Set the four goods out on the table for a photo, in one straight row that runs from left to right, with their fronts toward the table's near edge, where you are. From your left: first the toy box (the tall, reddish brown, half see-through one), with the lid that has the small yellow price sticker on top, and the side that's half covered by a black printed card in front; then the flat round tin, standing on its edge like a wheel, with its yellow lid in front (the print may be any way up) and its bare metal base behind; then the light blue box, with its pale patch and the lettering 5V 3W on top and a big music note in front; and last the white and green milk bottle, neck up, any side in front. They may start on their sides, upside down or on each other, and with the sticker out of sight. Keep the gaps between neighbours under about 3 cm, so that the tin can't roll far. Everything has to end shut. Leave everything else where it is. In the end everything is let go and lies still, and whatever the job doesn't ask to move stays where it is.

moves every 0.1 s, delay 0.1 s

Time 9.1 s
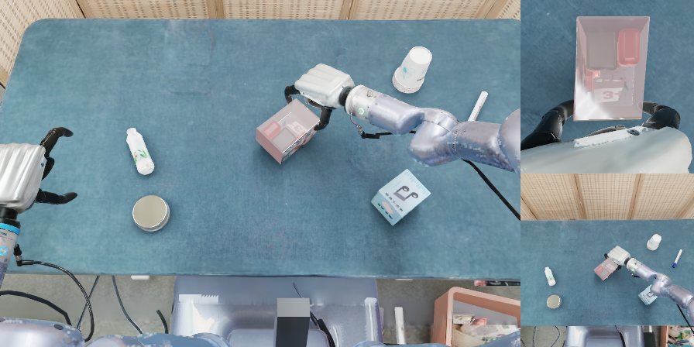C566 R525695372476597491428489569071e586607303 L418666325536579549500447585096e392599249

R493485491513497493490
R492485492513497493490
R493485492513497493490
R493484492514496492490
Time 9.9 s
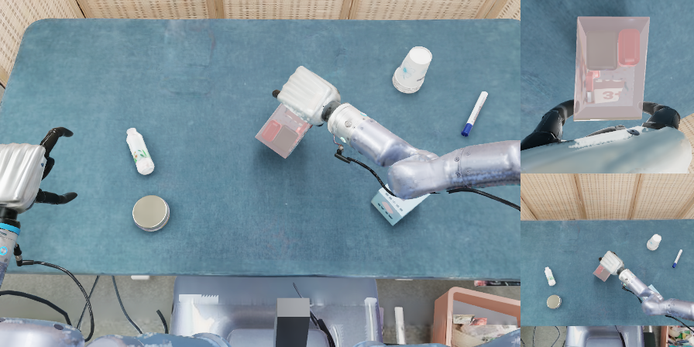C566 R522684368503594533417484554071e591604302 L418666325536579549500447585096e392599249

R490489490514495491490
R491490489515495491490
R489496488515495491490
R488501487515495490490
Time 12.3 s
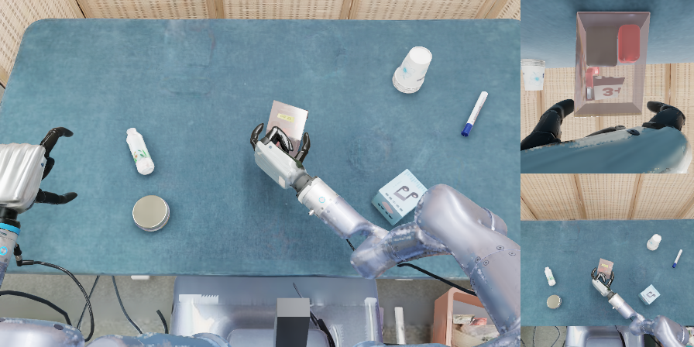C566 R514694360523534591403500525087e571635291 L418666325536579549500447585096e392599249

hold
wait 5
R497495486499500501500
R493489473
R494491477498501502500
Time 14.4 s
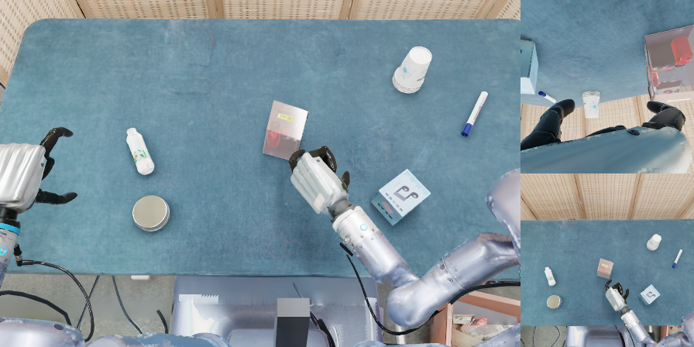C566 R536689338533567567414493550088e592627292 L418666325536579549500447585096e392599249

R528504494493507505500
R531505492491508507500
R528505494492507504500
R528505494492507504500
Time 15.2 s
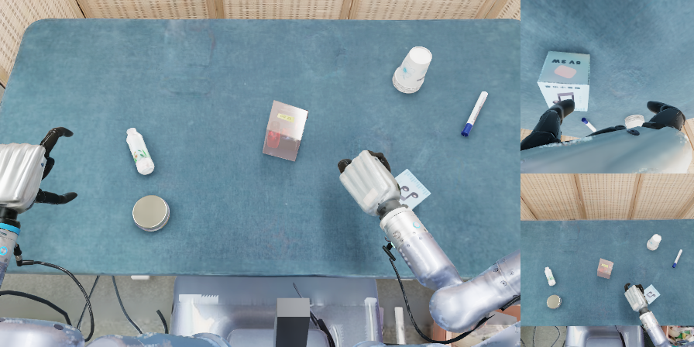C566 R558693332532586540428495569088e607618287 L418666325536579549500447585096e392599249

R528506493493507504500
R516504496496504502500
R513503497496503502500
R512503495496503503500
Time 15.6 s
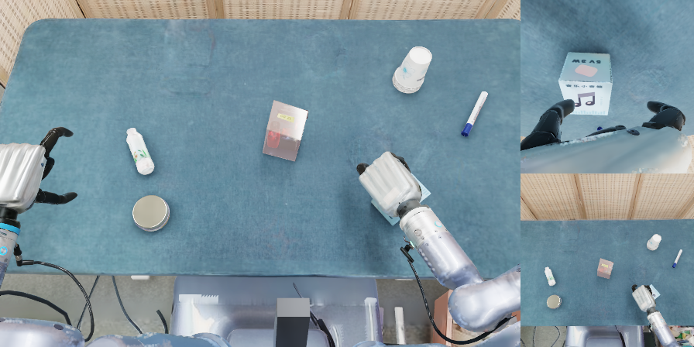C566 R566695330530590530433497574088e611614285 L418666325536579549500447585096e392599249

R515502496496504502500
R511502496497503502500
R509501498497502501500
R508502498498502501500
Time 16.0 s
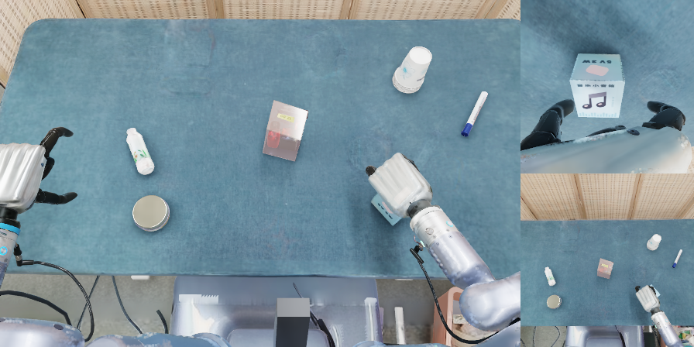C566 R570696329529592525436499577088e614611284 L418666325536579549500447585096e392599249

R508501498498502501500e506496495
R508501497498502501500
R507501498498502501500
R503501499
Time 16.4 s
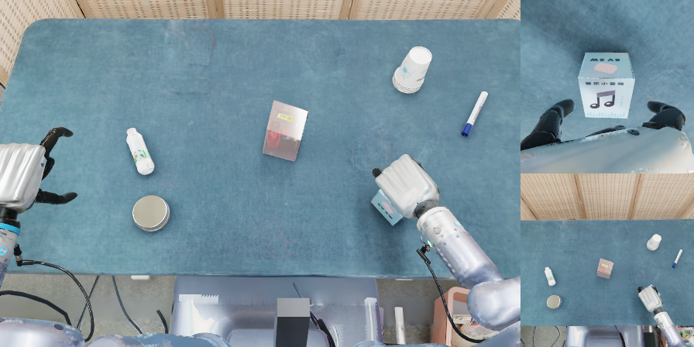C566 R573696327528593522438500579088e615610283 L418666325536579549500447585096e392599249

hold
hold
hold
R505510501
R509520502
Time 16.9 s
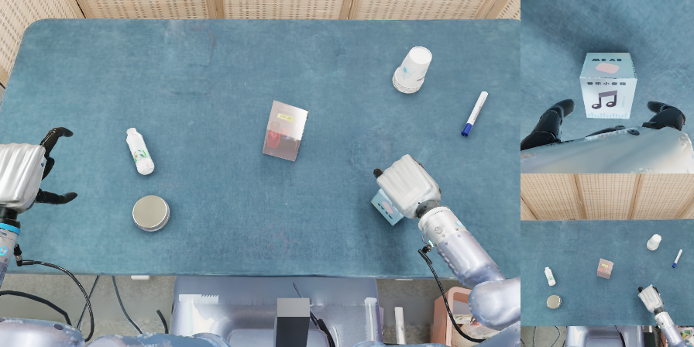C566 R573697328528594521438500579088e615610282 L418666325536579549500447585096e392599249

R510522502
R506519503
R503513503
R502509502
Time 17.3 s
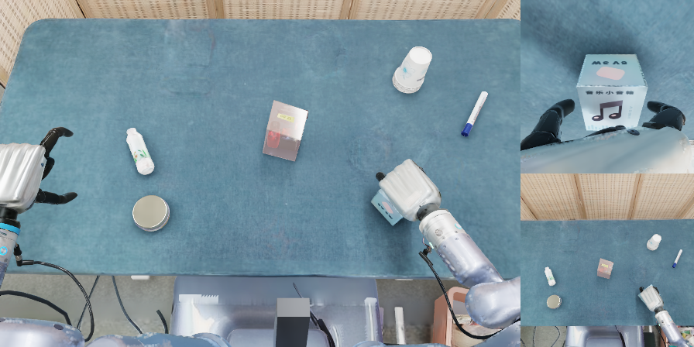C566 R576704329528594521439500579088e615614281 L418666325536579549500447585096e392599249

R501504501500500500460
R501502500500500500460
R500500499500500500474
R501500499500500500483
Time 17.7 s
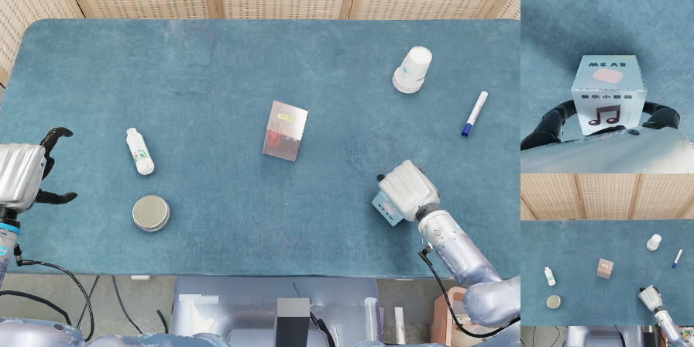C566 R577706329528594521439500579069e615615281 L418666325536579549500447585096e392599249

R501501500500500500483
R500501500500500500483
R500495500
R500489500
R500481501
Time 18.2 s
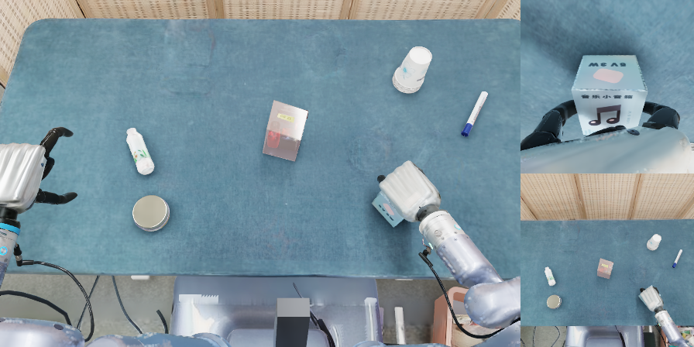C566 R577705328528594520439501579069e615614281 L418666325536579549500447585096e392599249

R499476502
R499483503
R499492503
R499497502
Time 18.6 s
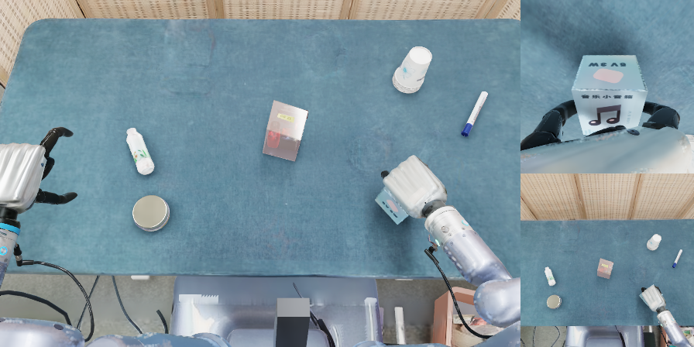C566 R577699328528594520439501579069e616609282 L418666325536579549500447585096e392599249

R499498502
R499498502
R499498502
R499498502
R499498502
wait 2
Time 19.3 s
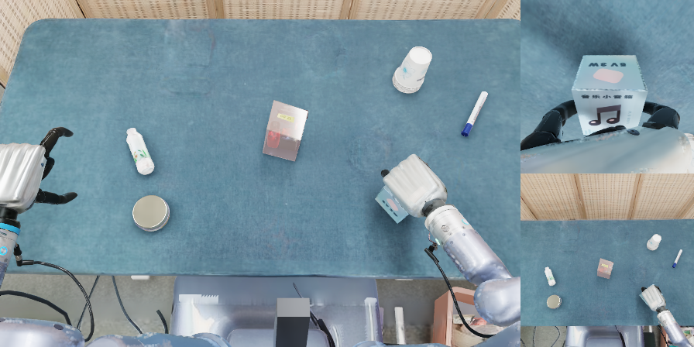C566 R577699329528594521439501579069e616609282 L418666325536579549500447585096e392599249

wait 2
R494500500499503506490
R487500500497505513490
R483499500496507516490
R483499500496507516490
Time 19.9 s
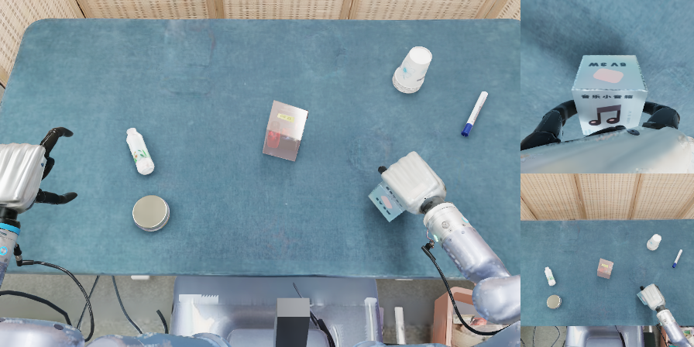C566 R572698329515598517444494583068e617609281 L418666325536579549500447585096e392599249

R483498500497508517490
R482499499496508517490
R482498499496507517490
R482498499496507517490
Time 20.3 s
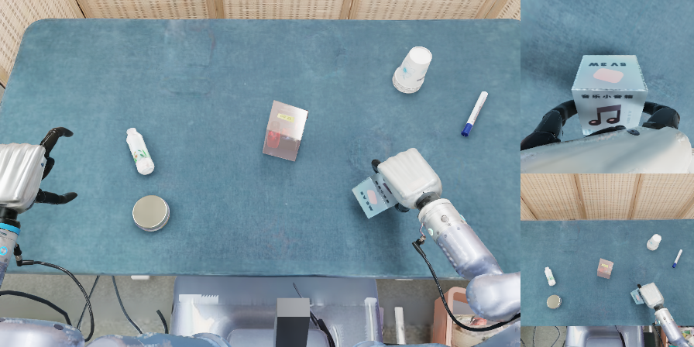C566 R565697330492599512456486589068e617611279 L418666325536579549500447585096e392599249

R482499499496508516490
R482499499496508517490
R482499499496508517490
R483500499496507516490
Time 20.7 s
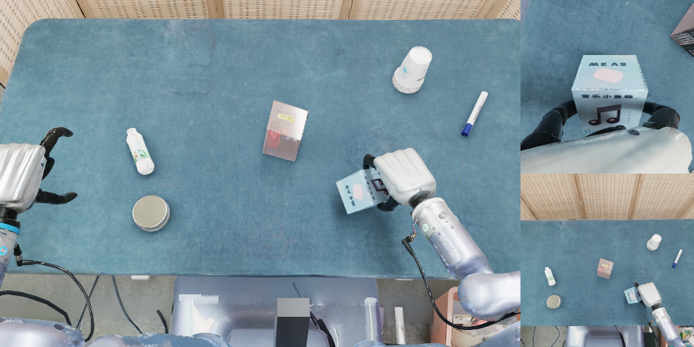C566 R559695330472596509469482593068e617614277 L418666325536579549500447585096e392599249

R482501500496507517490
R482501500496508517490
R482502500496508517490
R482503499496508517490
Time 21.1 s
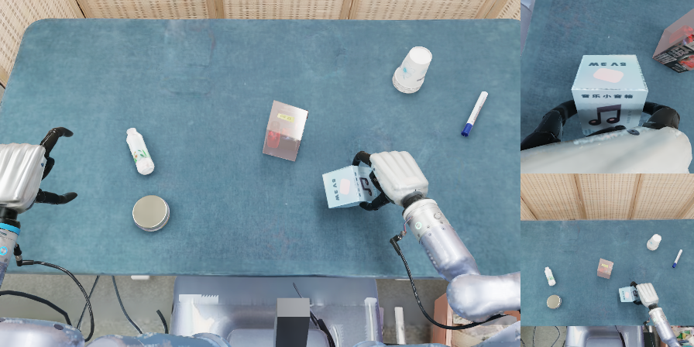C566 R550695330447585508486481597068e616620274 L418666325536579549500447585096e392599249

R483504499496507517490
R482505499496507517490
R483507500496508516490
R482508500496508517490
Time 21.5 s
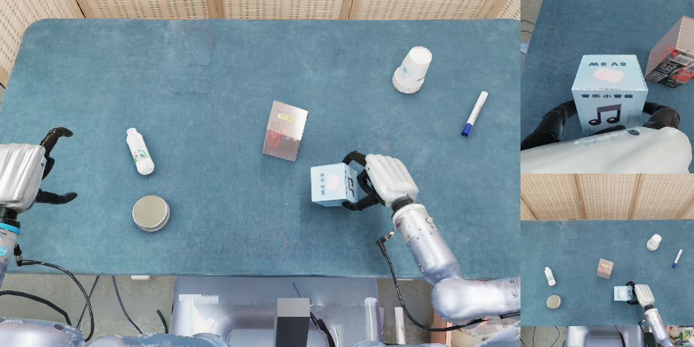C566 R543696330430570511501485599068e614627271 L418666325536579549500447585096e392599249

R483510499497507517490
R485513499497507516490
R487516499496508516490
R489516499496507516490
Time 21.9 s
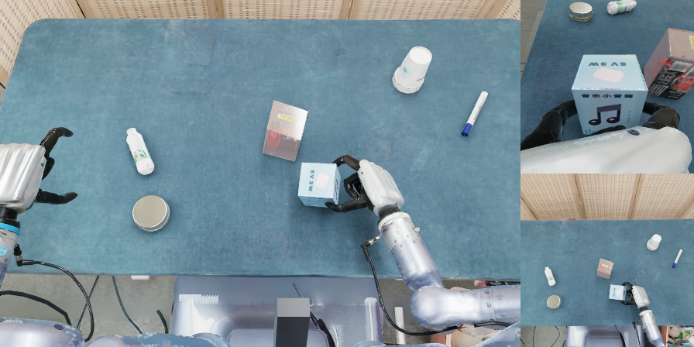C566 R537700331416551517514491599068e609635267 L418666325536579549500447585096e392599249

R494512499497504510490
R497511499498504508490
R497511499498505510490
R498513498497504509490
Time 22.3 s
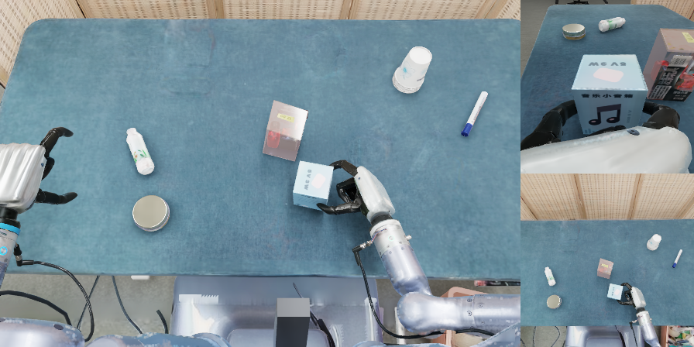C566 R535703331411540521521496598068e606640264 L418666325536579549500447585096e392599249

R499509498498502504490
R499507498
R499507499
R500509499499500501490
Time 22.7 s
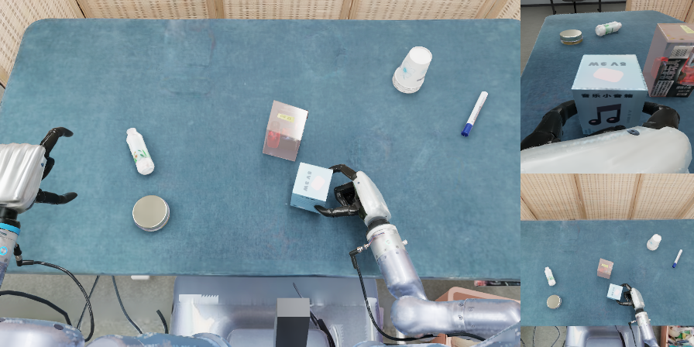C566 R535707331409535523524499597068e603642263 L418666325536579549500447585096e392599249

R499510498
R498508498
R498504499500500501529
R499502499500500501529
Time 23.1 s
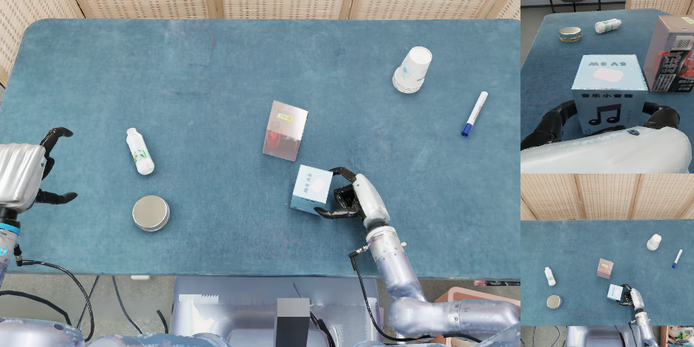C566 R535709331409535523524500597069e602643262 L418666325536579549500447585096e392599249

R499501499500500500516
R500502498499500500506
R500502498
R500502498
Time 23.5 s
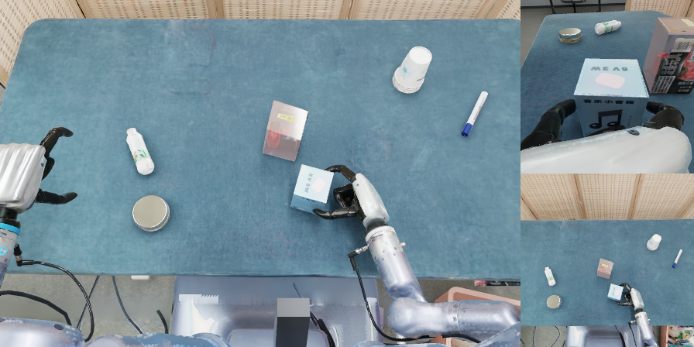C566 R535709331409534523524499597083e602643262 L418666325536579549500447585096e392599249

R500502499
hold
hold
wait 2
R513496496 L503507505499504505481
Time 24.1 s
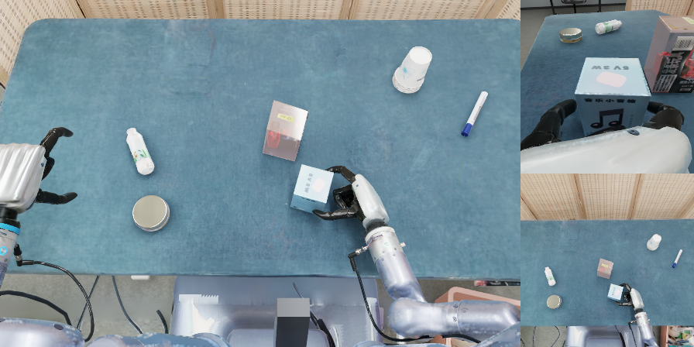C566 R535709330409534523524500597083e602643262 L418666325536579549500447585096e393599249

R525491493 L505514510498508510481
R534486494503500495500 L508517513497511512492
R533483495506500490500 L509517513497511512500
R524486496505500492500 L507513510498509509500
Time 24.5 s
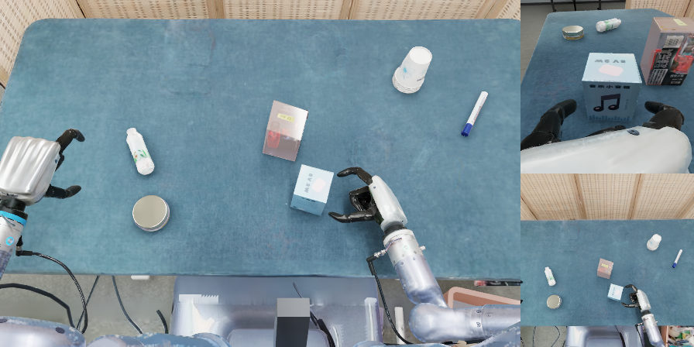C566 R544706328410538523524497597083e609639261 L420671329530585543516451586079e393599253

R524485496504501493508 L506513509498509508500
R527482497506500490508 L507516511497510510500
R524484499505500492506 L507513510498508509500
R523483498505500492500 L507513510498508509500
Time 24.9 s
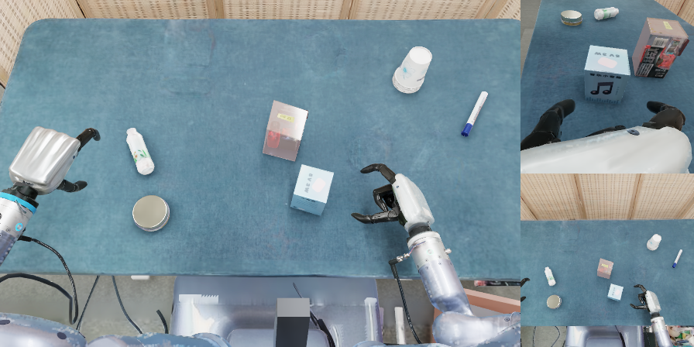C566 R556699327416547527523486596087e616632258 L422677333522590537534457584079e394599260

R527480498506500490500 L507516510497510511500
R524483499505501491500 L507513509498508509500
R523483499505501491500 L507513510498508509500
R525480498506500490500 L507517511497510511500
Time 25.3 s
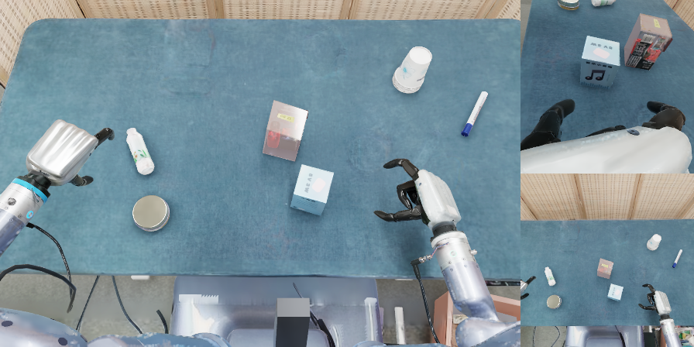C566 R564693326422555530521478595088e620627257 L424682337515593532547465581079e396599265

R524482499505500492500 L507513510498509509500
R523482499505500492500 L507513509498508509500
R526480499506500490500 L507516511497510511500
R523482499505500491500 L507514509498508509500
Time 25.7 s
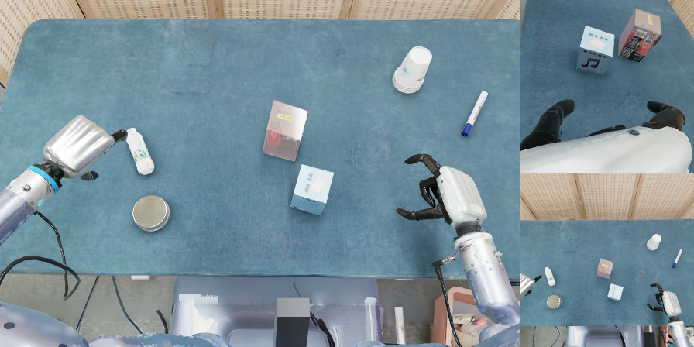C566 R575685326431563535517467593088e624619254 L426689341503596527563477574079e398599271

R523482499505500491500 L507513509498508509500
R525479499506500490500 L507517510497510510500
R523482499505500491500 L507513511498509509500
R523483499505500491500 L507513509498508509500
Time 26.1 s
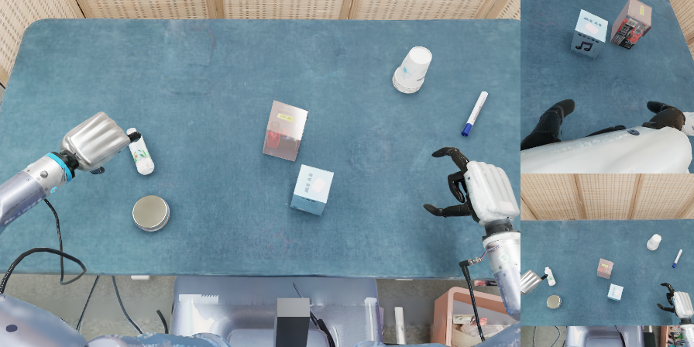C566 R583679325438568539513460591088e627613253 L428693345495597525572486568079e401599277

R526480499506500490500 L507516510497510511500
R523482499505500492500 L506513510498508509500
R523483499505500491500 L507513509498508509500
R523483499505500491500 L506514509497509510500
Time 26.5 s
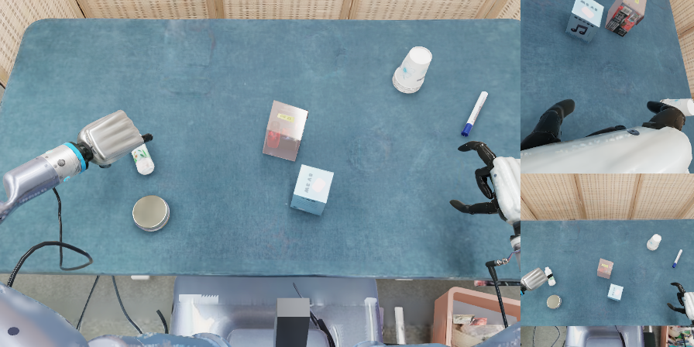C566 R592672325446572544507452588088e629607251 L430698349485596523580498559079e405600283

R523483499505501491500 L507513509498508509500
R513490499503500494500 L505508505499505505500
R511492499503500496500 L504507503499504504500
R511492499503500496500 L502507505499504505500
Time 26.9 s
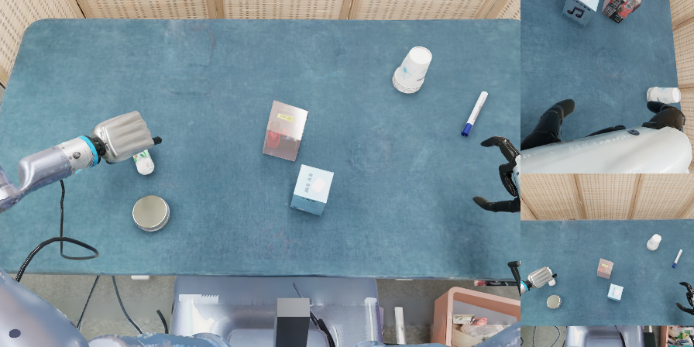C566 R599667325454575548503447585088e630602250 L432703352478595522585508552079e409601288

R512492499503500495500 L504507505499504504500
R509493500502500496500 L503506503499504504500
R508494500501500497500 L503505502499503503500
R507494500502500497500 L502504503499503503500
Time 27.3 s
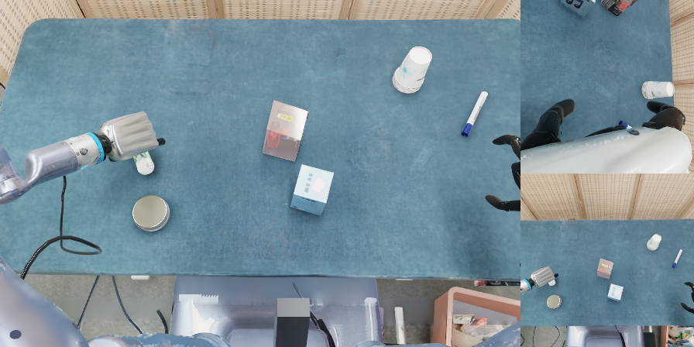C566 R603664324458576550500445583088e631600249 L433705354473594523587513547079e412601290

R506495499502500497500 L502504503499502503500
R506495499502500497500 L502504502499502503500
R506495500 L502504502499502502500
R504497500 L501503501
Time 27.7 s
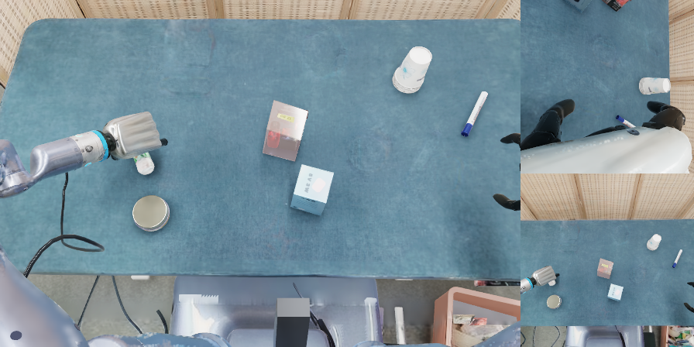C566 R605662324460576551498443582088e631599248 L433706355471593522588517545079e413601291

R502498500
hold
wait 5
L499509503
L498518507
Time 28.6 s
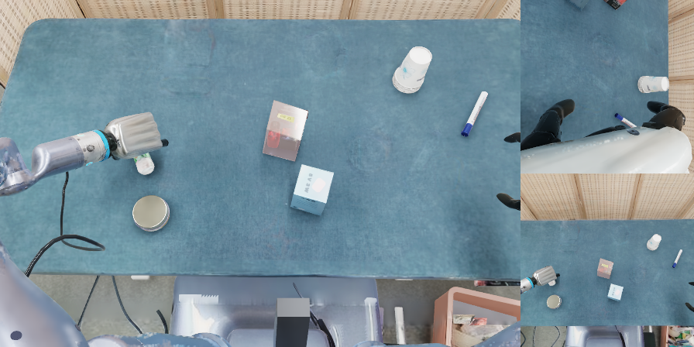C566 R606662324461576552498443582088e631599248 L433708356470593522588517544079e414604292

L498520504
L498517500
L497512500
L497509500
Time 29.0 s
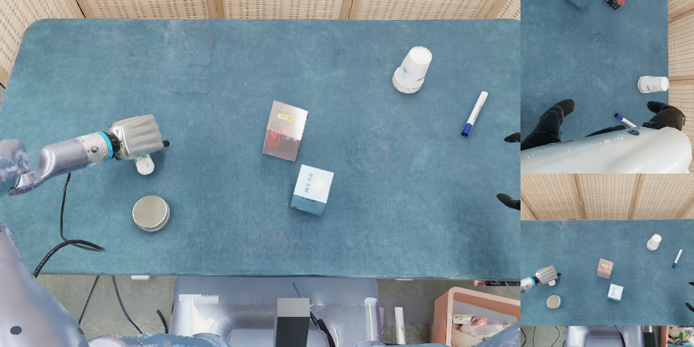C566 R606662324461576552498443582088e631599248 L432714358470593522588517544079e417611292

L499505499500501500460
L499502498500501500460
L499501499500500500461
L498501499500499500482
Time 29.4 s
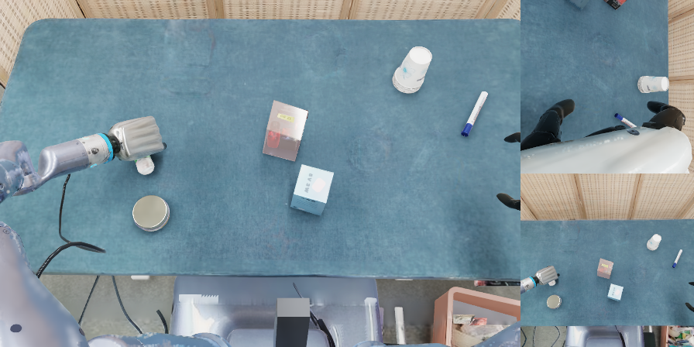C566 R606662324461576552498443582088e631599248 L432715358471593523589517543035e417613292

L499501499500499500486
L499501499500499500487
L498501499500500500487
L499495499
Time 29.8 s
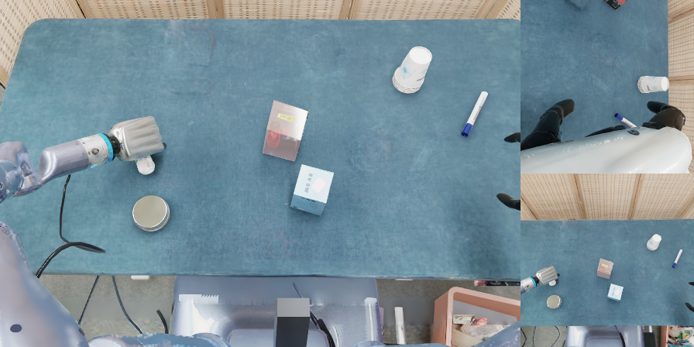C566 R606662324461576552498443582088e631599248 L432715358471593523588517544033e417613292

L499490499
L499481502
L500474505
L500481505
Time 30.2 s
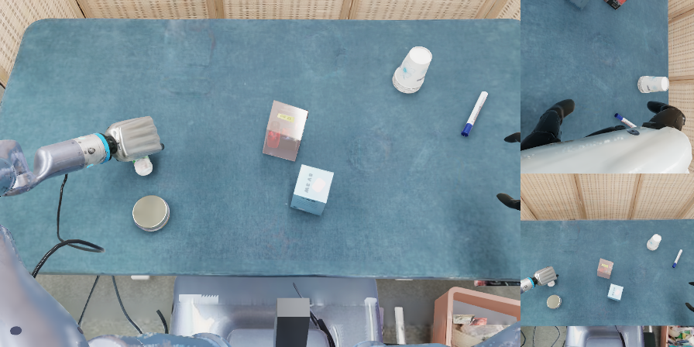C566 R606662324461576552498443582088e631599248 L432710356471593522588518543033e416608292

L499491505
L500497503
L501498503
L501498503
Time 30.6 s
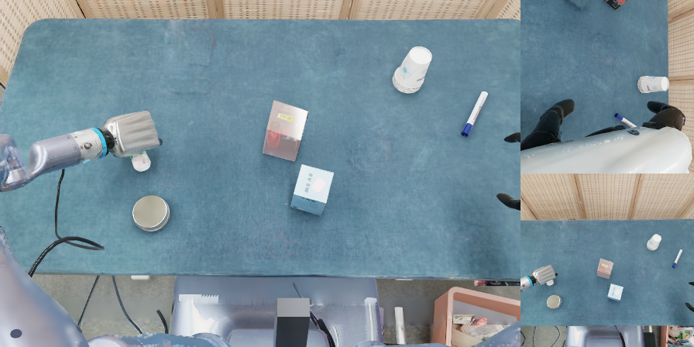C566 R606662324461576552498443582088e631599248 L431708357470593522588518544033e415605292

L501498502
L501498501
L501499501
L501499502
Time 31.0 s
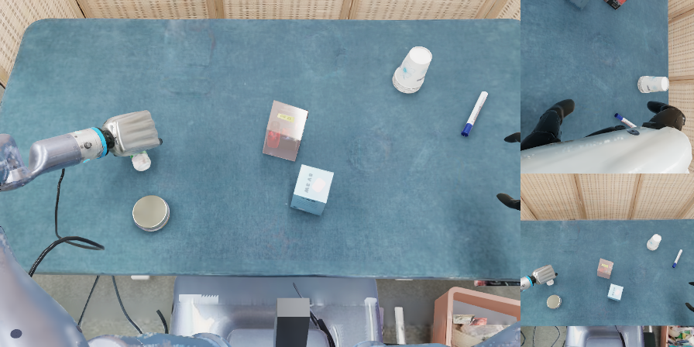C566 R606662324461576552498443582088e631599248 L432708357470593522588518544033e415605292

hold
hold
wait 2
L500501497501493499490
L499502494502487498490
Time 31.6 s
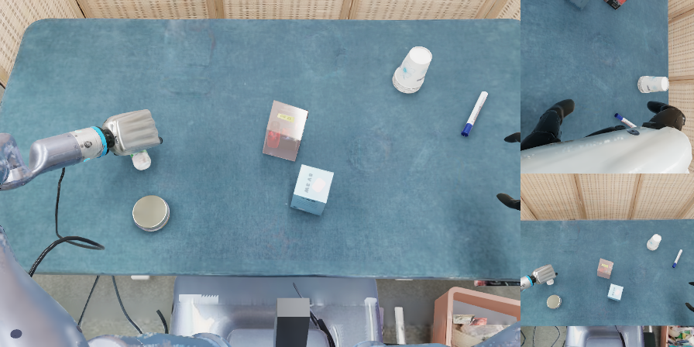C566 R606662324461576552498443582088e631599248 L432707358470592524587517546033e414605291

L497503490501482497490
L494502491502481498490
L497502490501480497490
L496502489501480496490
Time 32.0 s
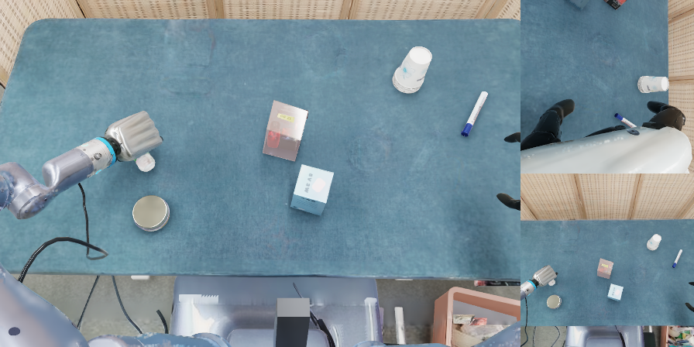C566 R606662324461576552498443582088e631599248 L432708355467592521575512565033e408605286

L497503489501480495490
L498504488501480495490
L501504488502480495490
L500504490502481495490
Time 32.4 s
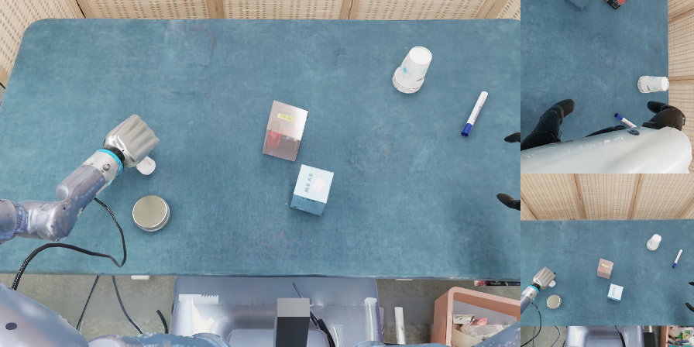C566 R606662324461576552498443582088e631599248 L431708351465593515556507583033e406610280

L500506491502481496490
L500507492503481497490
L502508493503482496490
L502509495502484496490
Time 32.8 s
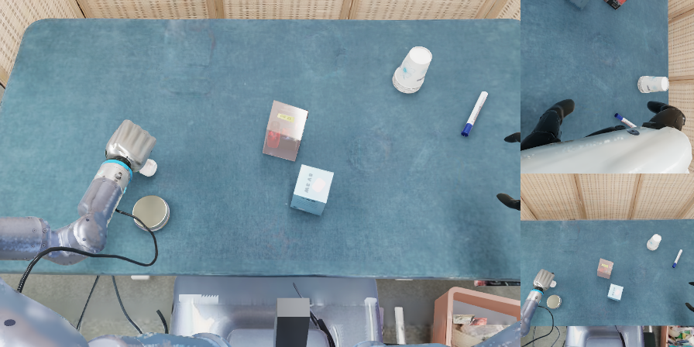C566 R606662324461576552498443582088e631599248 L430710349466593511533501594033e408617279

L502508497501490498490
L501508498500496499490
L501508499
L501508500
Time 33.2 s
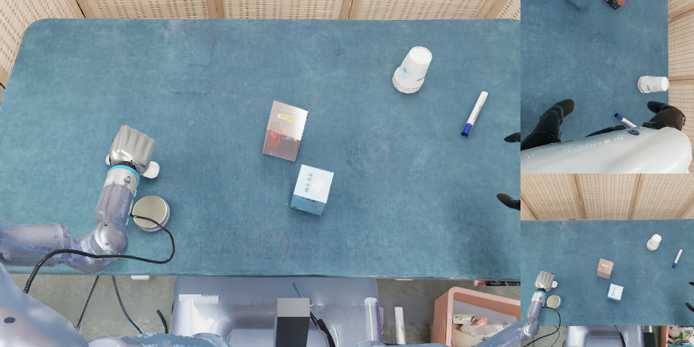C566 R606662324461576552498443582088e631599248 L431713348467594508524500597033e410622279

L503506499
L502503498500501500534
L501501499500501500534
L500501499500500500519
